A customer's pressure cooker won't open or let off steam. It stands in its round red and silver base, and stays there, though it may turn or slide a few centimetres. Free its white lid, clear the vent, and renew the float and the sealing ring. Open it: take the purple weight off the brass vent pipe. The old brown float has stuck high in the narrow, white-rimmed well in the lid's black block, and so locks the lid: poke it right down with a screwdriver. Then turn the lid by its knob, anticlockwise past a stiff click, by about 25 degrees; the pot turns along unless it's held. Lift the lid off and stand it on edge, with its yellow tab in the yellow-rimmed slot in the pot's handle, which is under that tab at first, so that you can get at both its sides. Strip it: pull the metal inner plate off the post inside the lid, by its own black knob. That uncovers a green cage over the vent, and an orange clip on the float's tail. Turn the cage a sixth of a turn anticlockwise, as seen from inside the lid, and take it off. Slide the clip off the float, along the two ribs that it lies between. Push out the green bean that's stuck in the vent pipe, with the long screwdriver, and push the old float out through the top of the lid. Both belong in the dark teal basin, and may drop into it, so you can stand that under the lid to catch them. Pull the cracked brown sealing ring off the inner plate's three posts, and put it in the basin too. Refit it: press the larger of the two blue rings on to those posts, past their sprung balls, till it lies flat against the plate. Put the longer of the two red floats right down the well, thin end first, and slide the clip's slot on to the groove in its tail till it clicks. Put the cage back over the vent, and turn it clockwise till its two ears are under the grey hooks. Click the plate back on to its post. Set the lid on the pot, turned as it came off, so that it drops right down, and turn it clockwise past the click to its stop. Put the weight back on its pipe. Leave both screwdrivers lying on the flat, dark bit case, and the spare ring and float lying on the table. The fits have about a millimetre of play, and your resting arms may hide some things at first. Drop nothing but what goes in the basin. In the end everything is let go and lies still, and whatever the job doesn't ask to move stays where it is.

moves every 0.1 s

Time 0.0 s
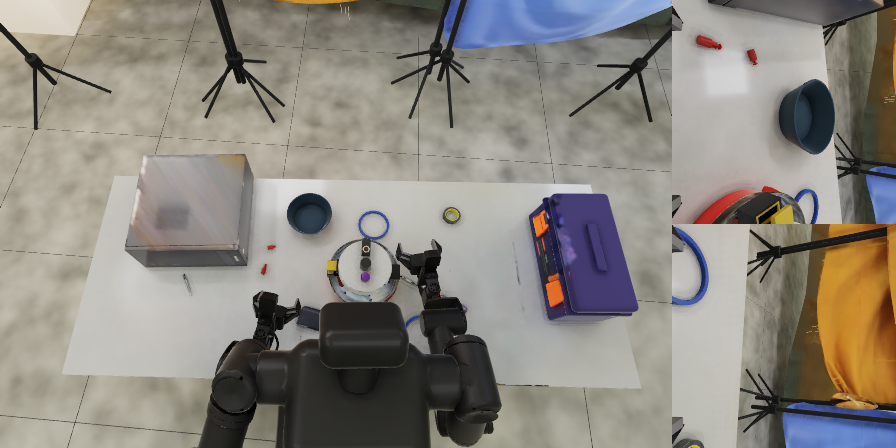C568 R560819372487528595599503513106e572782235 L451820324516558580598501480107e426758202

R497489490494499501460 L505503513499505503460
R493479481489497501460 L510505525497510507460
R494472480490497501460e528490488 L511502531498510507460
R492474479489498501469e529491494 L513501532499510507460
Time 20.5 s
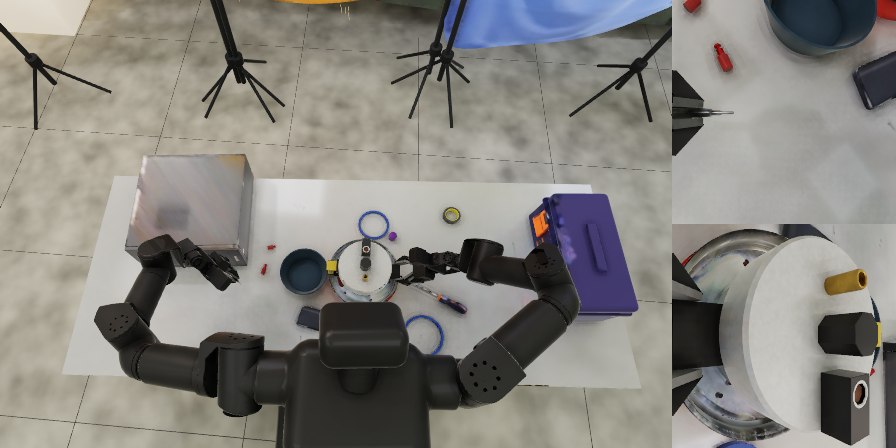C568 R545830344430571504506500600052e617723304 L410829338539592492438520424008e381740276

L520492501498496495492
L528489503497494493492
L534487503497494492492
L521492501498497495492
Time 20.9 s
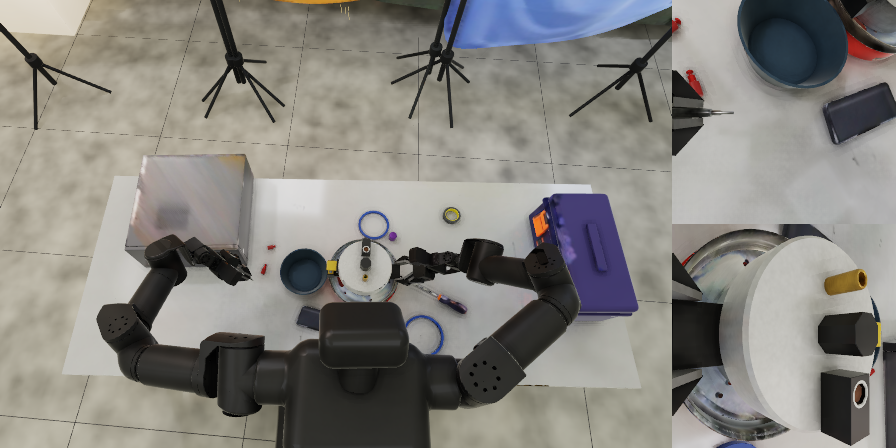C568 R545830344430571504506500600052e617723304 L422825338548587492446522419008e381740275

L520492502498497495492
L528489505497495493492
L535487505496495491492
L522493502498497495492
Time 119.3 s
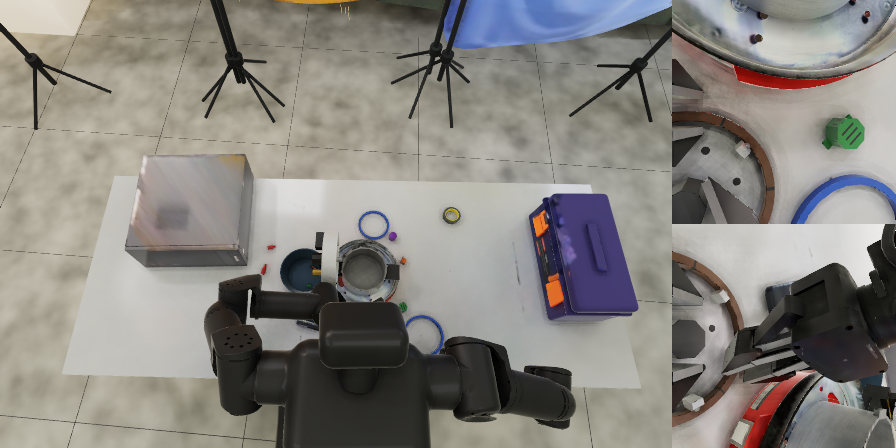C568 R526849291432557546557500582038e620756247 L519852306533593518547501412017e426769301

R499501503500500500460 L502501499500500500478
R500500502500500500468 L502500499500500500488
R500500502500500500472 L501500499500500500492
R500500502500500500472 L501500499500500500492
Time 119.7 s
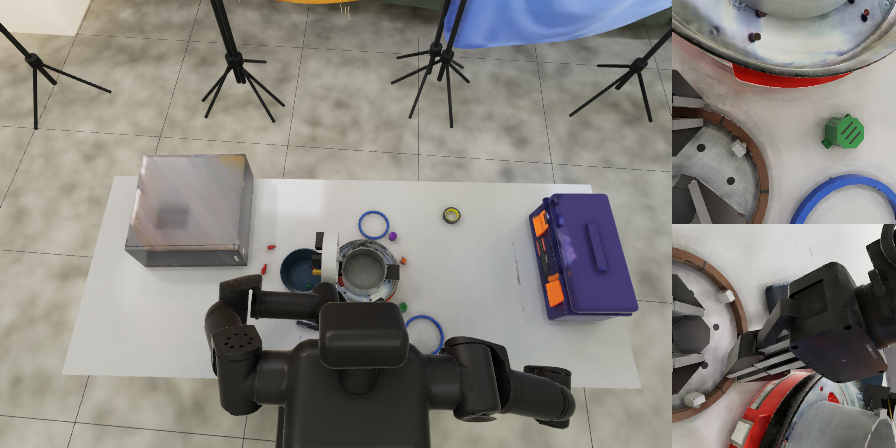C568 R526849291432557546557500582028e620757247 L520852306532593518547501412009e427769301

R500500502500500500472 L501500499500500500492
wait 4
L501495499503500502492
L501491498506500505492
L502488497506500506492
L503488497506500505492
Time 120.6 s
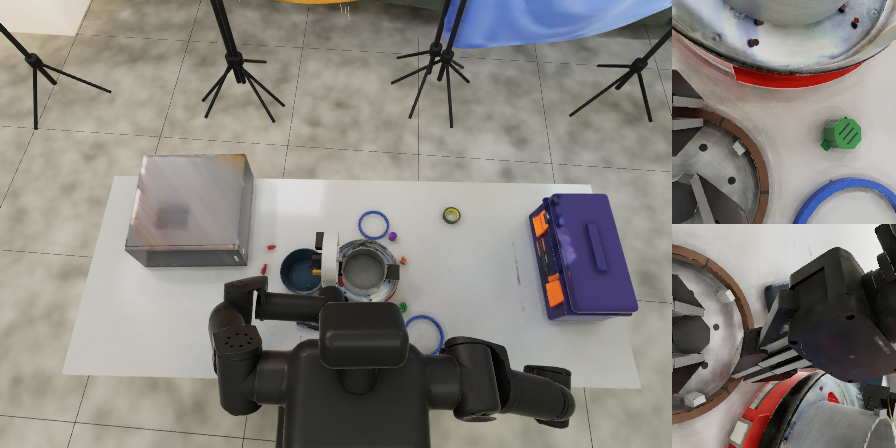C568 R526849292432557546557501582028e620757247 L519849306525593527547512413009e430771300

L504488497506501505492
L504488496506501506492
L504493497504501503492
L503498498
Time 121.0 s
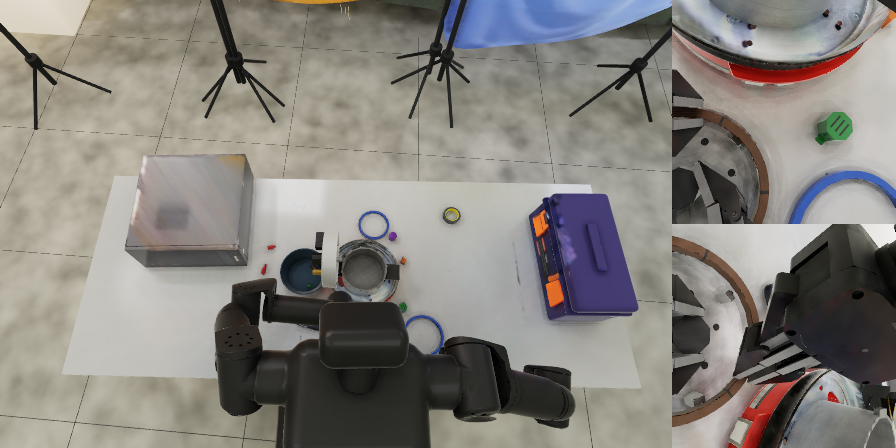C568 R526849292432557546557501582028e620757247 L521845304520592533545521413009e434772300

hold
hold
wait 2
R500500500500500500514
R500500500500500500514
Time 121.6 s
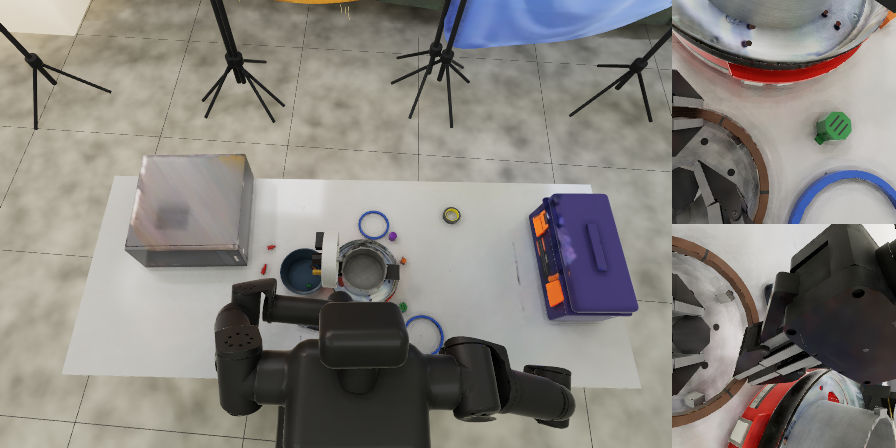C568 R526850292432557546557500582033e620757247 L521845304520592533545521413009e434772300

R500500500500500500512
hold
hold
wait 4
R506486496
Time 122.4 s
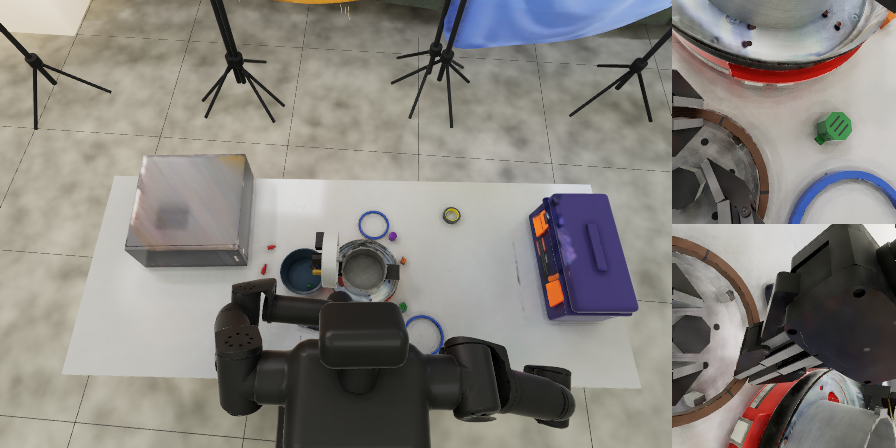C568 R526849292432557546557500582041e621755247 L521845304520592533545521413009e434772300

R512473492
R514471489
R513473489 L501496499
R511475490 L502493498
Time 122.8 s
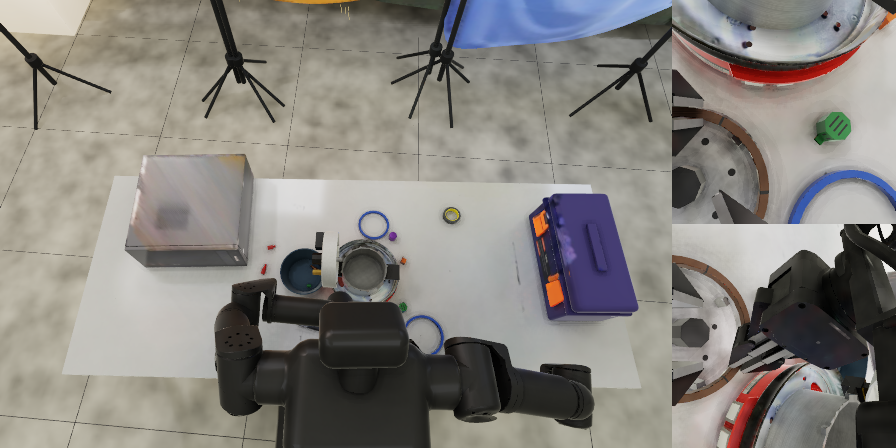C568 R532838289433557547557500582041e627746248 L521845304520592533545521413009e434772300

R509478491 L502492498
R507482493 L502493499
R505487494 L502495499
R502494496 L502493500
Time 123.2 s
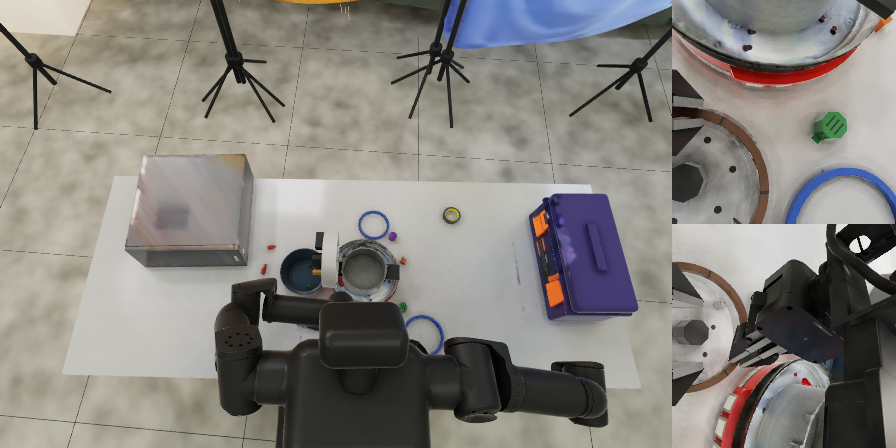C568 R534831287433557547557500582041e630739249 L521842303520592533545521414009e434772300

R500498497 L502490500
R500500498 L502490500
R500500498 L502491501
R500500498 L501492501
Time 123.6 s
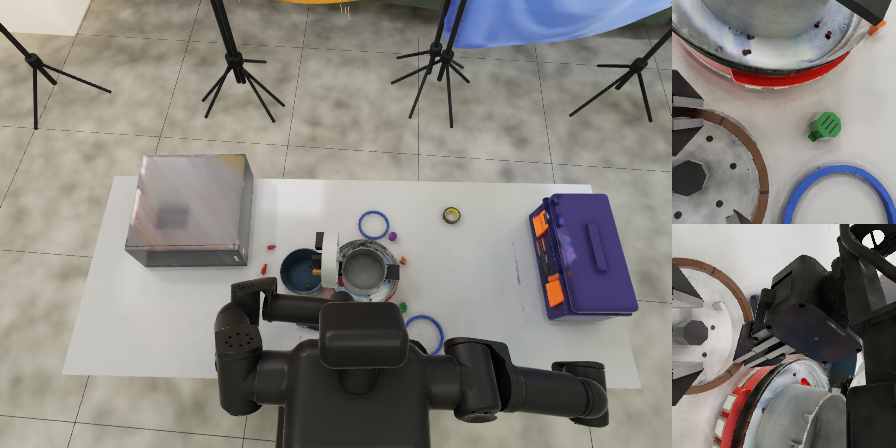C568 R534831287432557547557500582041e630739249 L521839303520592533545521413009e434772300

R500500498 L501492501
R500500498 L501492501
R500500498 L501494501
L501497501
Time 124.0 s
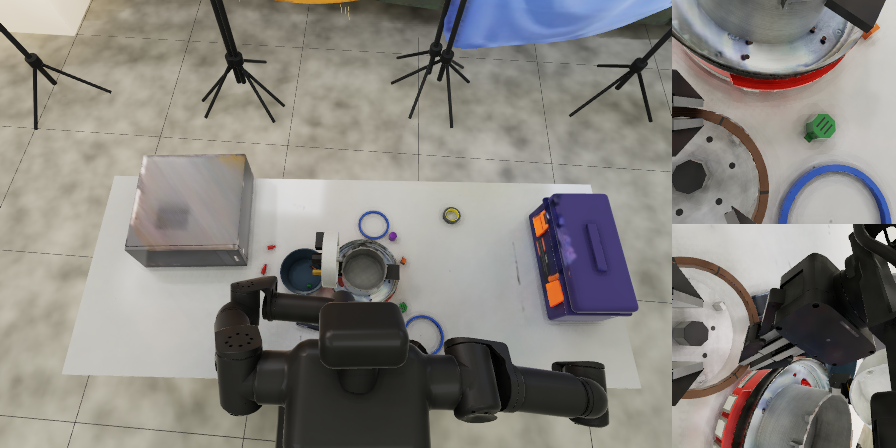C568 R534831287432557547557500582041e630739249 L521837303520592533545521413009e434772301

hold
hold
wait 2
R508502504498500496488 L486497503500497499492
R516504509495500491488 L471494505500495498492
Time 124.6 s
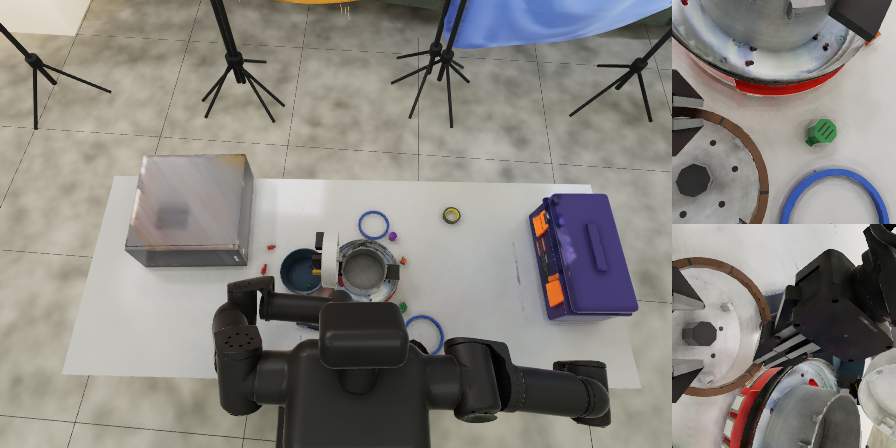C568 R537832286435562544557501582035e631737249 L518836304521592533548520414009e431771300

R519503514494500489492 L463495505501494498492
R510499512498500494500 L478497502501497499492
R510499511498500495500 L478497501500497499492
R515503511495500492500 L471495503501495498492
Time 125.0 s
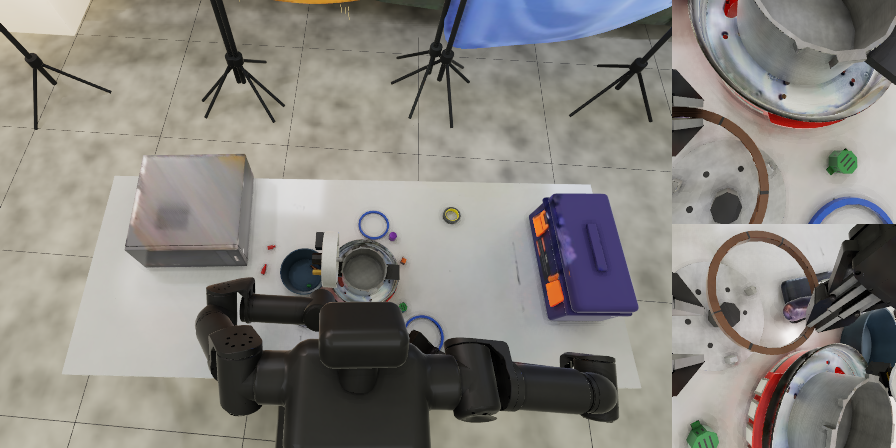C568 R542834288441570540557501582030e633733252 L509834305521591535552520417009e420768298

R519502516495499490500 L463495505501494498492
R510499512498499494500 L479497501500497498492
R511499513498500494500 L478497504501497499492e478493485
R516503512495500491500 L471496505501495498492e472489481
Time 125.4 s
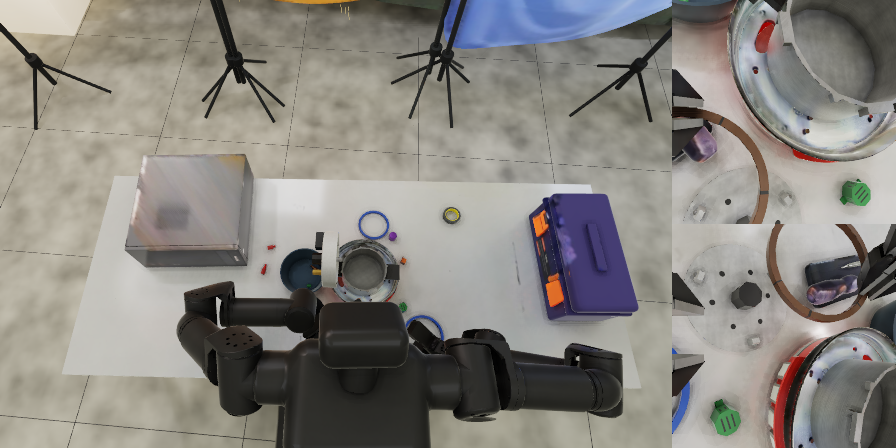C568 R549836292451581532557502582030e634729255 L496832308521590538558520421009e406763293

R519502517495500489500 L463496507500494498492
R518501517495500490500 L466496509500495498492
R518501517495499490500 L466496514501496499492
R518502517496499490500 L468496515501496499492
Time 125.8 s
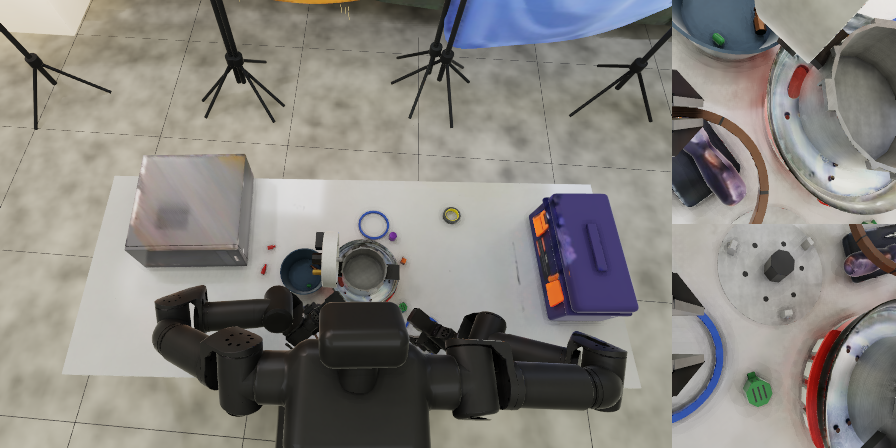C568 R558837296465591523557501582030e634729258 L482831312521590539564518425009e394754287

R516501518496500490500 L469497518501496499492
R516502517495500490500 L469498520501496499492
R516501519496500491500 L469497521501497499492
R517502518496500491500 L471498523500497499492
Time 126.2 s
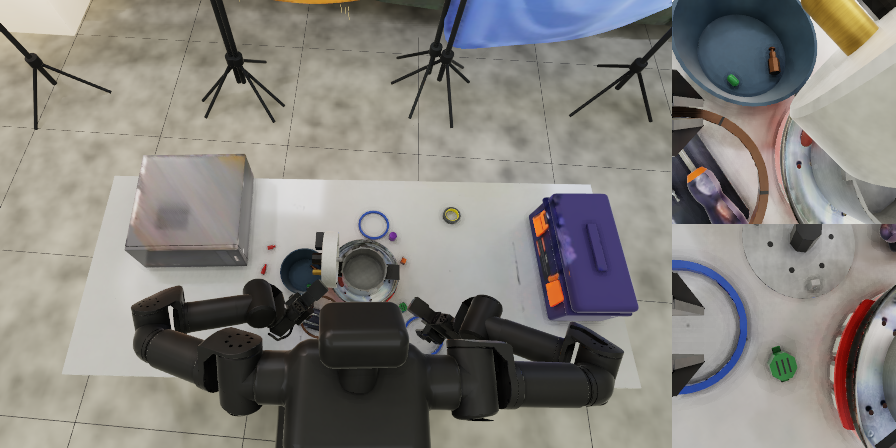C568 R565839300476596515556501583030e633732260 L472830319521589540567516428009e387746283

R518502517495500490500 L471499526
R517502518495500490500 L470500529501497500492e491487491
R509500515498500494500 L481500518e495494493
R510501514497500494500 L483501517500497500492
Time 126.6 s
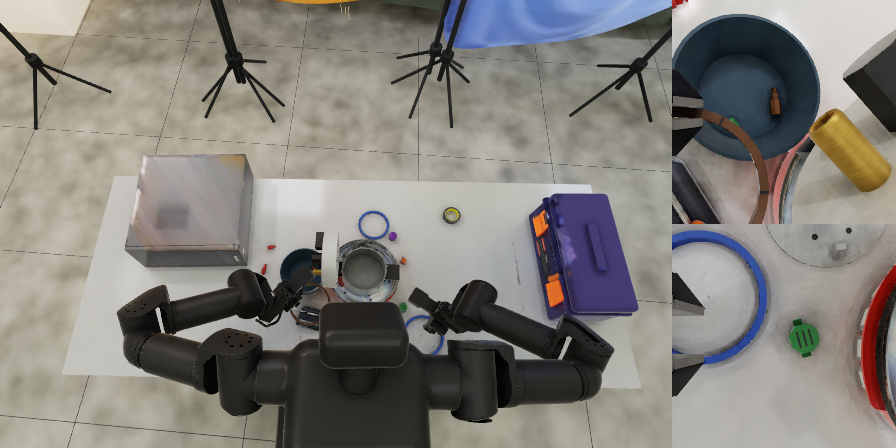C568 R573840304490599506556501583030e630739265 L462830329521589541570515430009e383741281

R516503513495500491500 L480502522499497499492
R517503517495501490500 L475501530500496500492
R508501511498501495500 L481501533498494499492
R500500506 L488502536497492498492
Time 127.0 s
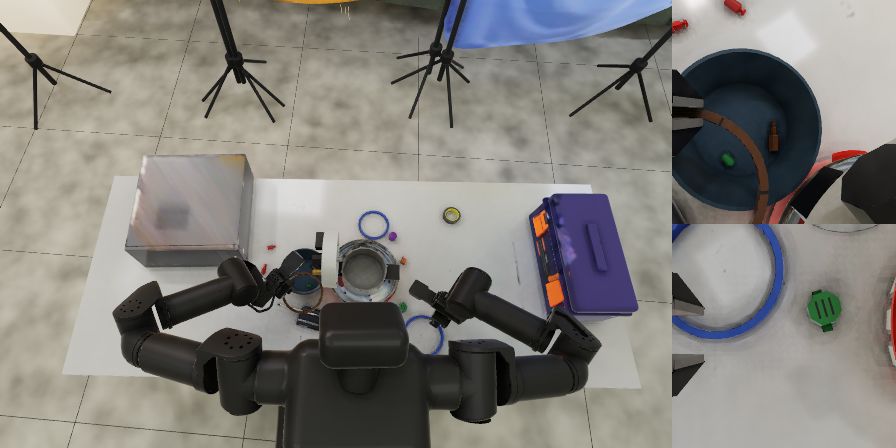C568 R578841308500600500557500582030e627744269 L455830340520590539575512434009e383739282

L492502537497492498492
L496504533496493499492
L498505530497493499492
L500504525498494498492
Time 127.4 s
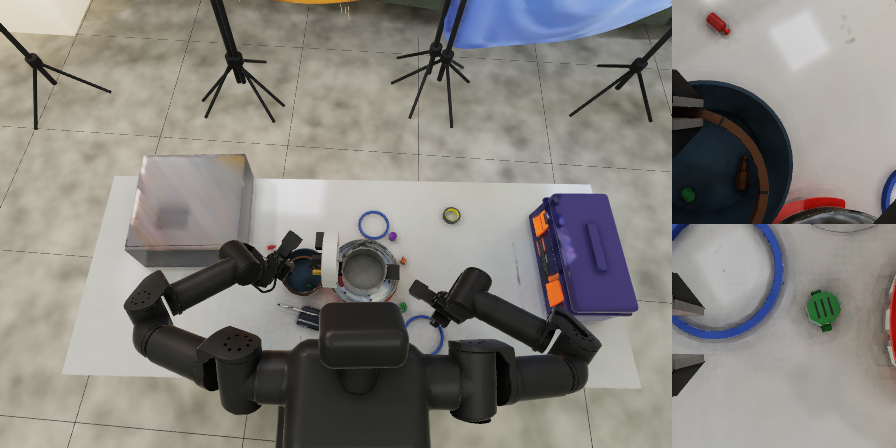C568 R578841308500600500557500582030e627744269 L454832352518591536581507442009e387742289

Re501495506 L499503516498496499492
Re501494507 L499507510e506510503
R503499502 L500510506499499500492e506510500
R502499501 L499512502499498499492
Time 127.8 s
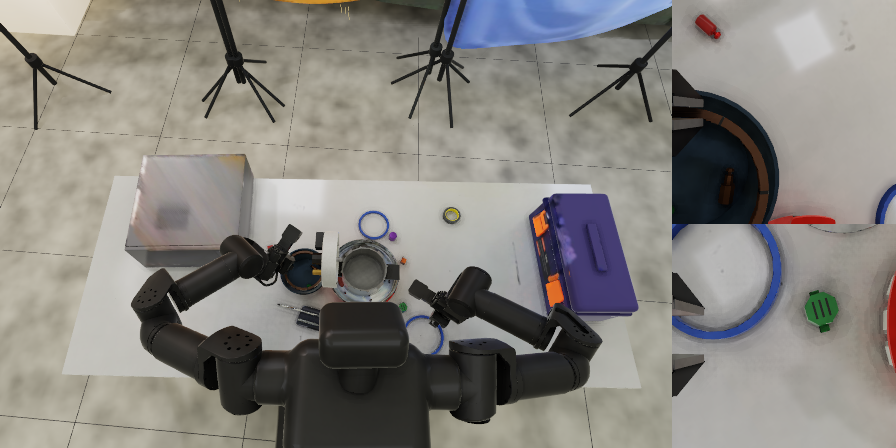C568 R577841308500600501557500582030e627742270 L454835356518592535583505444009e390745290

L499507502
L499506501
L500507500
L500509499
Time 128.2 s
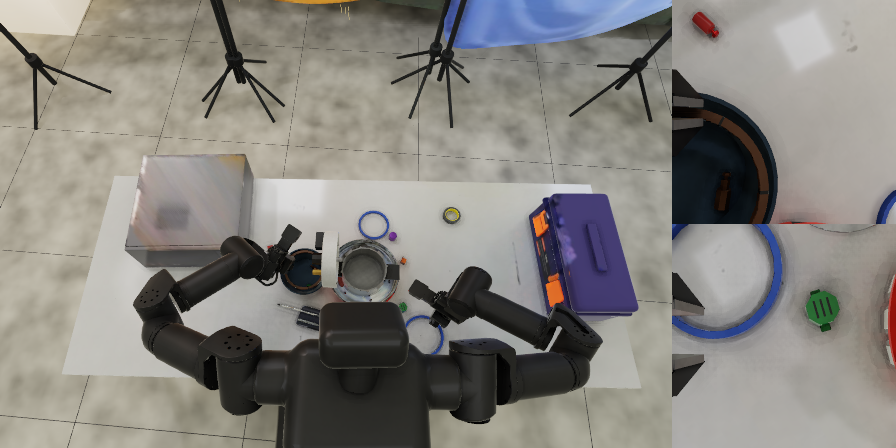C568 R578841308500600501557500582030e628742271 L454837357518592535583505445009e390746291

L500509498
Re501495506 L500509499
Re501495506 L500507499
R502500502 L500504498500500501514
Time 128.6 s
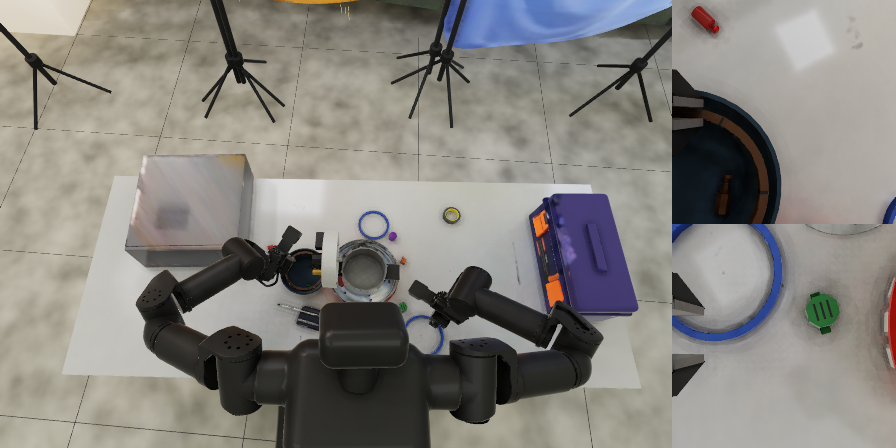C568 R577841308500600500557500582030e628741272 L454839357518592535583505445009e391747291

R501500502 L500502499500500500509
L500502499499500500506
L499502499
hold
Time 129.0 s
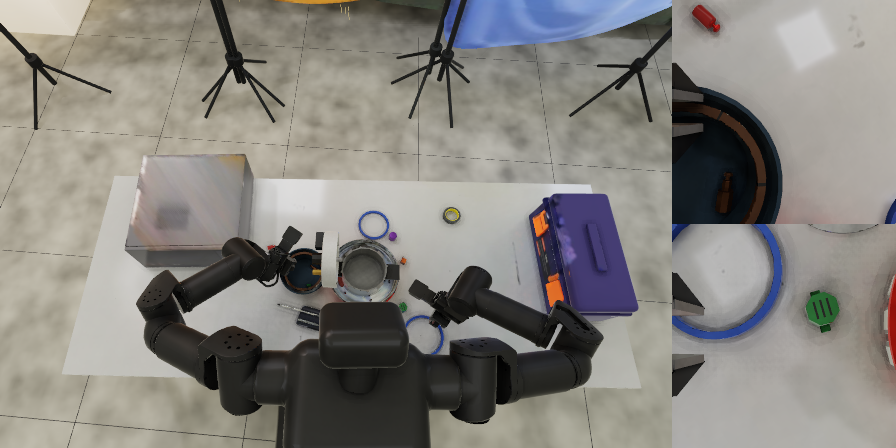C568 R578841308500600500557500582030e628741272 L454839357518592535583505445017e391747291

hold
hold
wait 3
R499515500500500500494 L498486499
R499529500500500500494 L496471498499499500500
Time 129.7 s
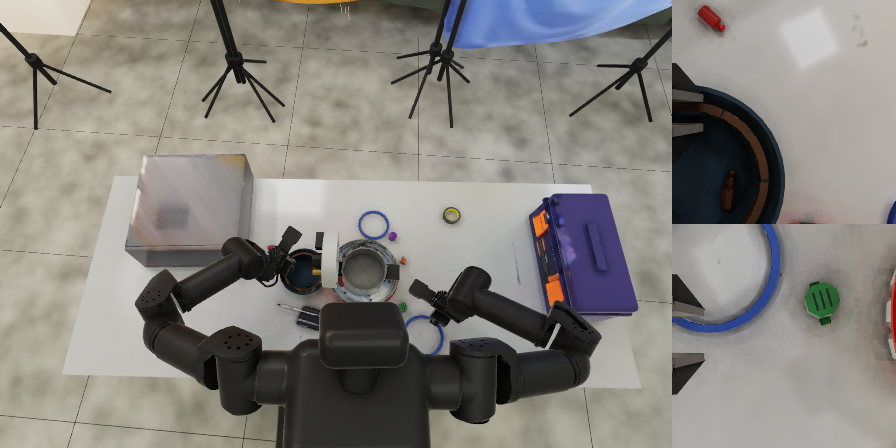C568 R578845309500600502557499582027e627742272 L453837356517593533583504445017e390747291

R498524496498500500495 L497473502
R498519496 L487488499497496502516
R498520500 L476498491491492503516
R498513499500500501476 L468503492490490503510
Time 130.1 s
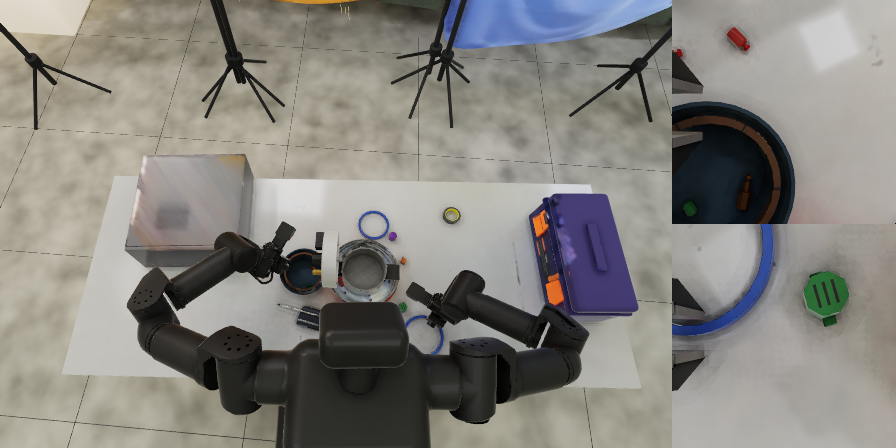C568 R577853309500600500557500582018e625746273 L447833353513596526587502451031e389743290

R499505497500500500476 L466507493490490504500
R500501498500500500487 L468510491490490504500
R501500499500500500491 L474509494491492503500
R501500499500500500491 L479508495493493502500
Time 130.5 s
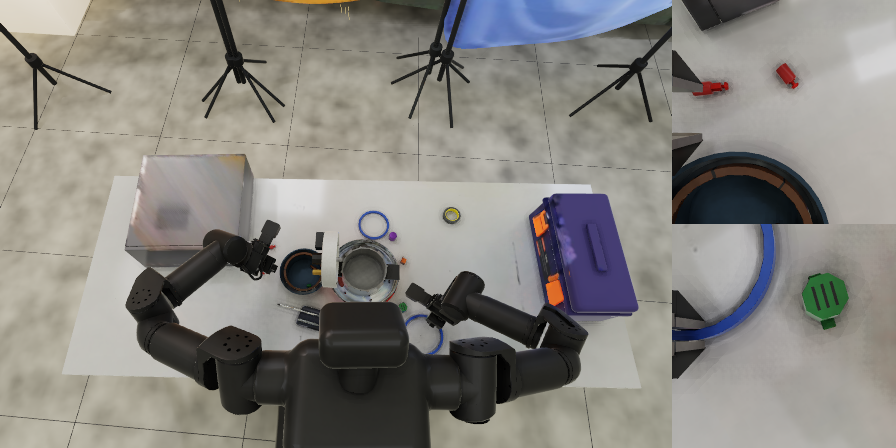C568 R577853309500600501557500582009e624747273 L435837350505599514593501463032e388742291

R501501499500500500491 L490503499497496501500
R501501499 L492504498497498501500
R501500499 L491505497497497501500
R500500498 L490505497497497501500e502505499
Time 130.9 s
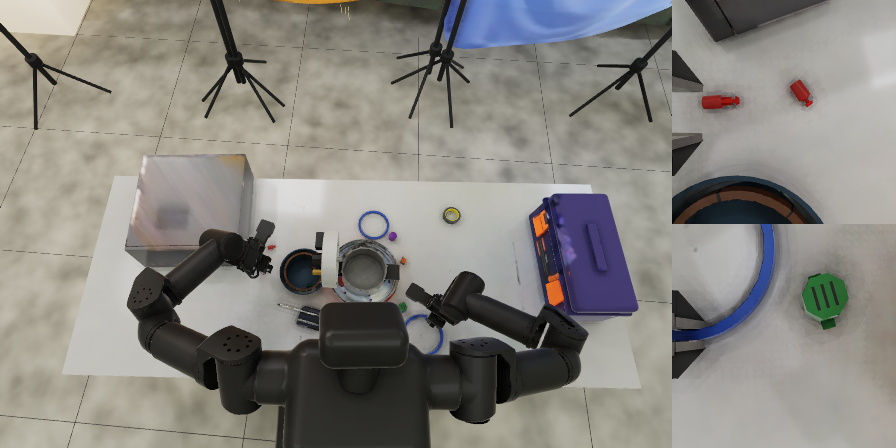C568 R577853309499600500557500582009e624747273 L431838349503599510594501467032e389743292

R500501498 L492504497497497501500e502506499
R501501499 L494504498498497500500
L495504498498498500500
L494503498498498501500
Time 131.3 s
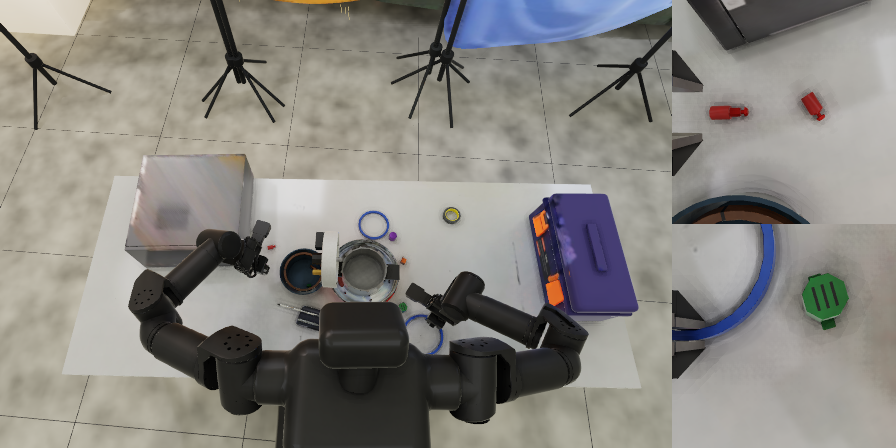C568 R577853309499600501557500582009e624747273 L428840348501600506595500470032e389744291

L495503498498498501500
L496503499
hold
hold
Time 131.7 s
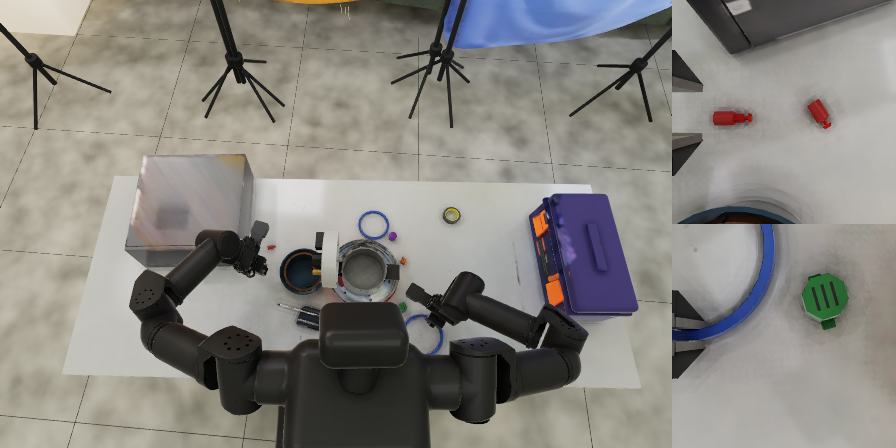C568 R577853309499600501557500582009e624747273 L426841347501600504596501472032e390745292

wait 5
R493487497500501499491 L502508499499499500494
R486475496501502499491 L504517499499499500494
R481472499502502501491 L504519498
R475479498503503501491 L502515497500499500500
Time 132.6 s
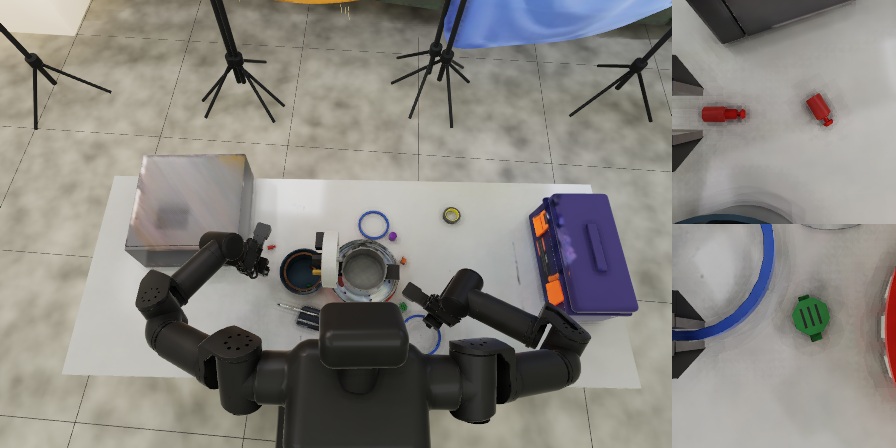C568 R574846307501600501559498581009e625747272 L427846347500600504596501472027e392747292

R468484496504504500491 L501513498
R463485494503505501491 L500513498
R475490496502504501491e493508506 L501509498
R476494496502504500491e493505510 L500507499
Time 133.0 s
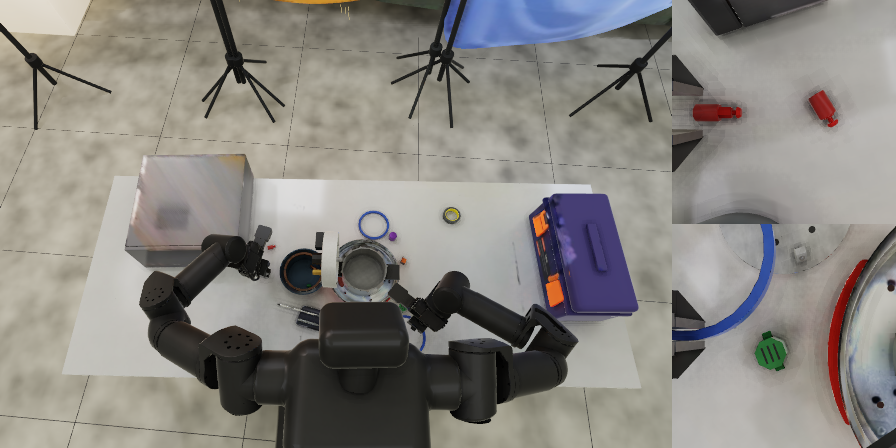C568 R561840305502600506565494576009e619755273 L428850347501600504596501473027e393749293

R474493496503504498491 L500508499
R463492493503505501491 L500510499
R475495495502503501491 L500508499
R477499493501503500491 L500503499499499500473
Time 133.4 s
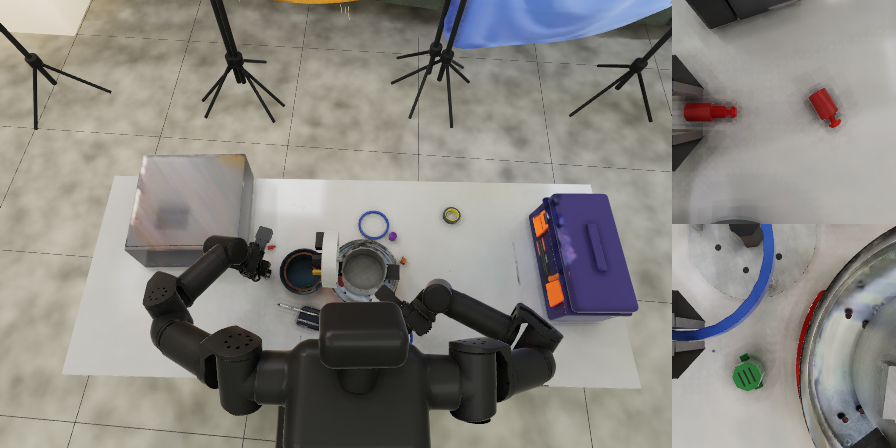C568 R550838304504599510569490572009e614760275 L428853347500600504596501473021e394750293

R476499494502504499491e488509507 L499501499499499500473
R473500491502503501491e489508508 L500500499500500500485
R480499496502502500491 L500500499500500500487
R483498496 L500500499500500500487
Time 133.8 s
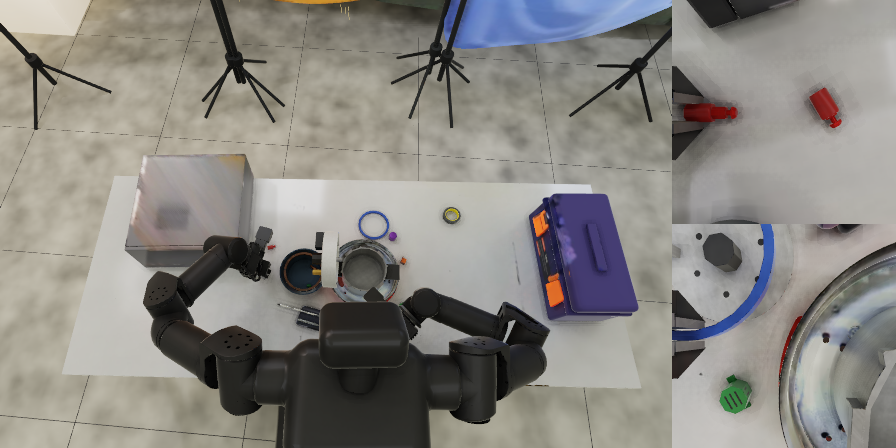C568 R541837302505599512572488568009e610763277 L428853347501600504596500473013e394750293

R490499498501501501491 L500500500500500500487
R495504499
R496506499e498499505
R495507498e498499507
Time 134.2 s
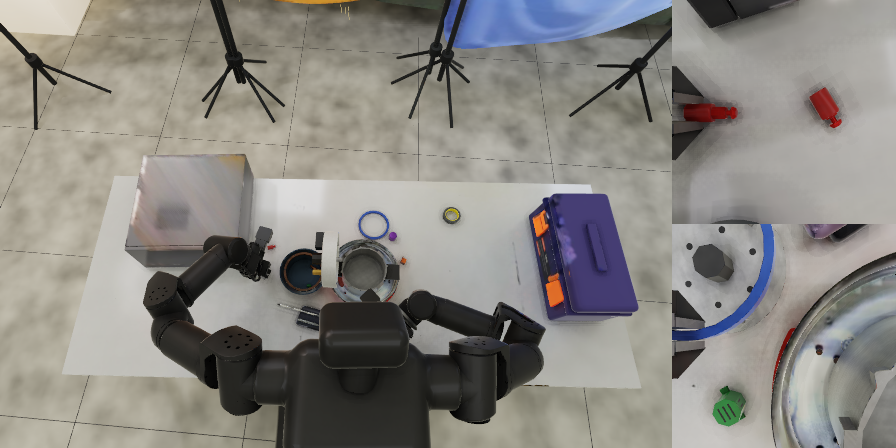C568 R539839301504599513573488567009e609764277 L428853347501600504596500473013e394750293

R497506500
R498506500
R496505500500501500491
R496505499
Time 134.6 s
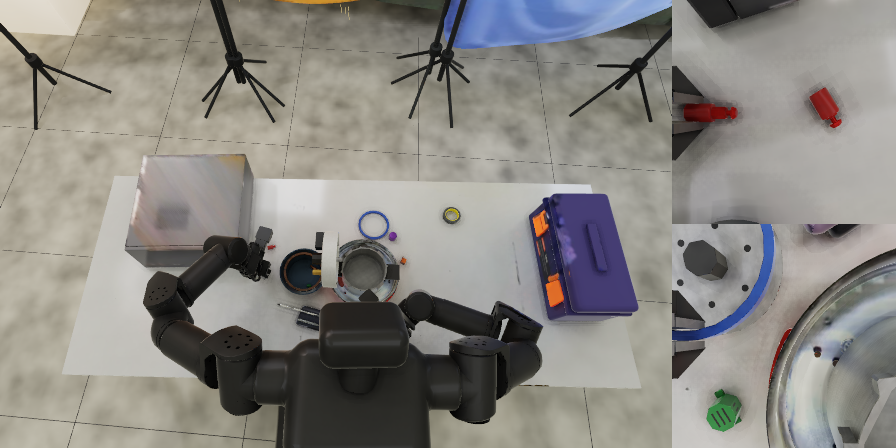C568 R538842301505599513573487567009e608764278 L428853347501600504596500473014e394750293

R497503499
hold
hold
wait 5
R499505499 L502486501500503500490
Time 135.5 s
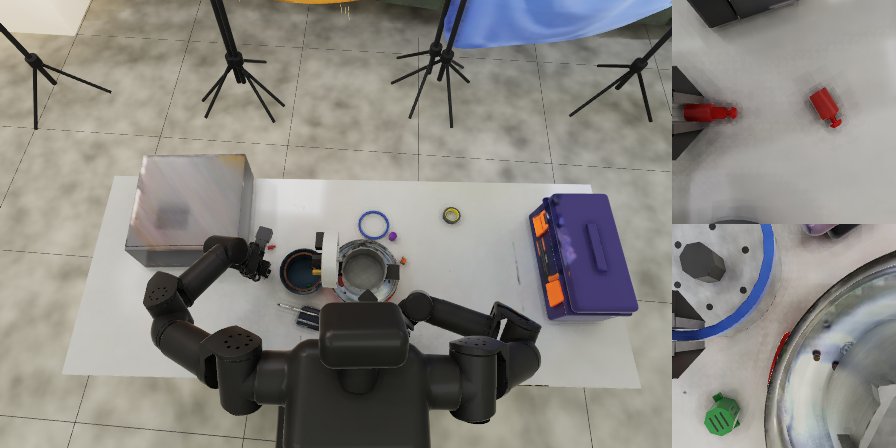C568 R538843301505599513574487567009e607765278 L428853346500600503596500472014e394750293

R498511499 L505471502500507500490
R499510499500499499491 L505472506501506499490
R499509499 L510478508501510499490
R500511500 L515479507500516500490
